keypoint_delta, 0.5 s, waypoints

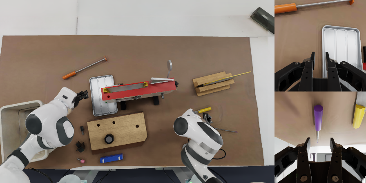R 428 815 -88, 71 69 -9, 12 0 99, 47. L -279 813 99, 17 89 43, 95 -26 15, 26. Camera 885, 2 99 13, 100 -3 0

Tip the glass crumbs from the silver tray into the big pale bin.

R500500500499500495500500504 L523519486505499501496502500
